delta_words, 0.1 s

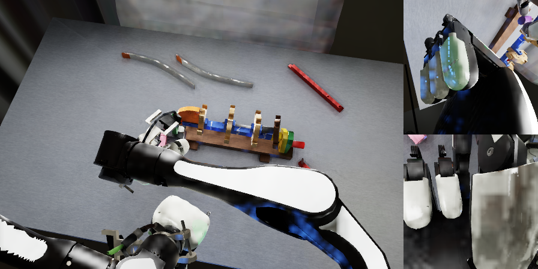R -45 676 265, 86 48 16, 50 -86 -6, 15, tips 39 93 67, 42 56 74, 24 77 -1, 40 74 -13, 55 71 -26. L -43 655 28, 15 88 -44, 32 38 87, 89, tips 14 -131 84, 17 -18 93, 15 -74 14, 32 -73 3, 49 -72 -7. Camera 750, 0 92 40, 100 0 0

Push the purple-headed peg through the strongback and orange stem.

R right 3 down 1 away 3 cw 1 close 15t500500500i500500500r500500500 L right 0 tipaway 0 open 5t500501500i500499500r500500500
